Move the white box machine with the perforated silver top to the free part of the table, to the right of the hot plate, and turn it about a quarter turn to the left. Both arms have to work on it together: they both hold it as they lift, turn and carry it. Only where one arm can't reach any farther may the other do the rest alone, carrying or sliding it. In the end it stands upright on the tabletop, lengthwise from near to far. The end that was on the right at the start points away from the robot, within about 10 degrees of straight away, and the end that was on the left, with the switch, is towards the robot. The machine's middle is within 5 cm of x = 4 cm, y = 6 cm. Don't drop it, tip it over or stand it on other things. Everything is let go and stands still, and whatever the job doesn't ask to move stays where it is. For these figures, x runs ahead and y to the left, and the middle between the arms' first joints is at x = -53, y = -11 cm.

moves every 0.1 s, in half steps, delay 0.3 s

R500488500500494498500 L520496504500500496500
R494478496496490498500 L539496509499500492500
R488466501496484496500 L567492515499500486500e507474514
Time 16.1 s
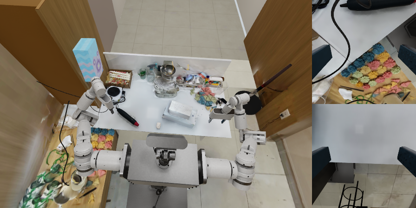C561 R623802377499600500600501496094e651762332 L414779393500600495571496430094e379742363

R484458503495476492500e508444531 L588488520501500482500e513468517
R474454506493474492500e501432540 L608486522500502478500
R467450509493472492500 L620486525500502476500
R457452515495470490500 L626488525500502476500
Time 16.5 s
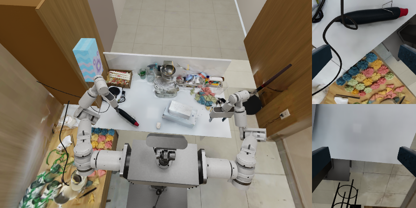C561 R622796378502600499600498506094e650757336 L426778396509599495570490429094e382740365

R449460516493470490500 L626490525500502478500
R445466516493470492500e461436541 L624492525500502476500
R437468519493470492500e461432537 L626492523498502476500
R437472521493470490500 L628494521498502476500
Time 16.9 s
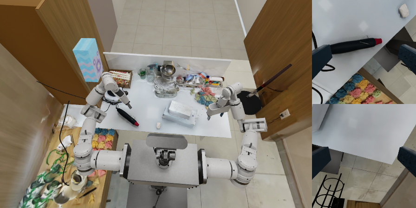C561 R616786380510599496596491527094e645745345 L452775402527596496566478428094e393739369

R431478521495470490500 L626496521500502476500
R429482521493470490500 L628496519500502476500
R427486521493468490500e428444523 L628498519500502476500
R425492522493468490500e425442518 L630502518500502474500e570514493
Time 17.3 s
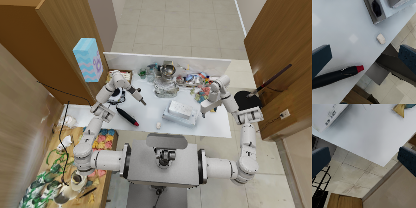C561 R604780385519598494586486549094e634732353 L480773407544590495560467427094e408740371

R423494522493466488500 L628504517500502472500e565514489
R421502520493464488500 L626508517500500470500
R421510518493462488500 L627512515500502468500
R433516511491464489500 L613516510500502470500
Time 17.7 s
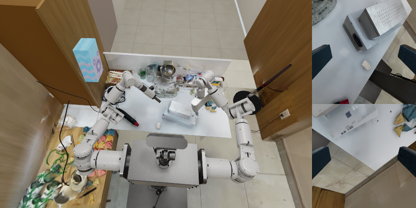C561 R589777390528596495571483569094e618722357 L508772412561579495551457426094e422741371

R444520508493466488500 L593522507498500474500
R458518501495474492500 L565516505499500480500e516498497
R472516496496482494500 L542514503499500486500e500494502
R488510497496490496500 L518510501500502494500
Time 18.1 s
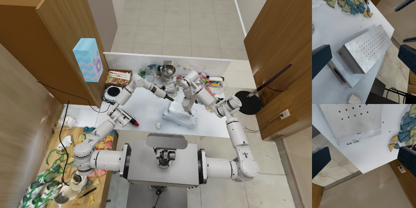C561 R575779395537593500547481586094e600717358 L534774416577563495538447424094e434744368

R494504494
R494502494
R496502494 L496504500
R496502494 L496504500
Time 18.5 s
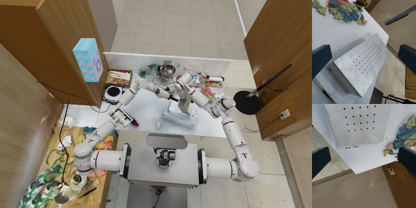C561 R571781396541591502536481591094e593717357 L542777416583556494533443425094e436744367

R496504494
R498502496
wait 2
R502526494 L505518508500500500462
R503554490 L511534513500500500462
R503548492 L513528515500498498472
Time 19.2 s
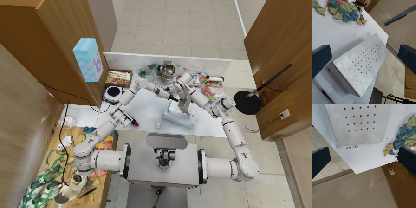C561 R571781396541591502536481591094e593718356 L542777416583556494533443425094e437744367

R502534496 L513520513500498500486
R505520512498500502500 L509522507500500500495e511472507
R510508523494500502500 L502530502e502482506
R507508516486502505500 L502530500
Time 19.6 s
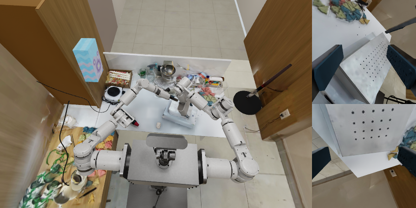C561 R571790394541591502536482592094e594722356 L544783419583556494533443425060e439742367

R502512506479502508500 L500532500
R498522500482500507500 L498528500
R498530496488502505500 L500524500
R496534496494500502500 L500512500e506486502
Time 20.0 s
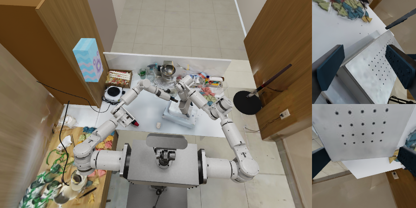C561 R573793397538592494536492593094e591721356 L545789419583556494533443425058e441739368

R497536492
R498530494 L498500498
R498520498 L499502492
R500510500500500500460 L500502494
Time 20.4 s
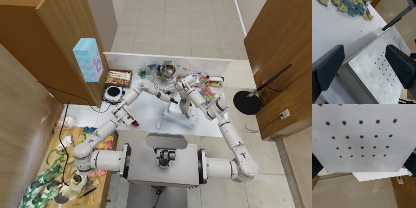C561 R573798397535593487537499593094e586720355 L545793419583556493533443425058e442738367

R500502500500500500460
R500500500500500500460
R500500500500500500460
R500500500500500500460
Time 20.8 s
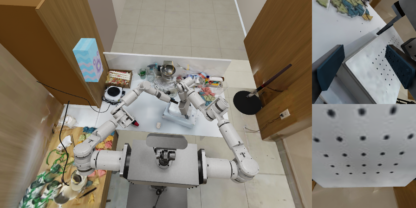C561 R572803397535593487537498593091e586722354 L545792418583555494532443424058e440741367

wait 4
R500490498 L497500488
R500480496500496500490 L494498478500502500500
R500484494500490500490 L490500475500506500500e472522500
R500490494500488500490 L486502475
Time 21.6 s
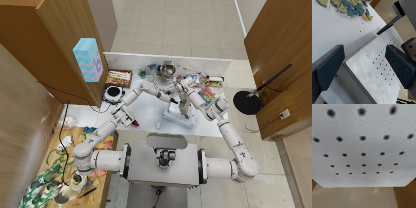C561 R572803396535593487537499593091e586722355 L545792418583555494533443425058e439741367

R499496492500488500490 L482502473500506500500
R497500490500486500490 L482502469500508500500
R499502492500490500490 L486502477
R500502496500492500490 L489502483500504500500
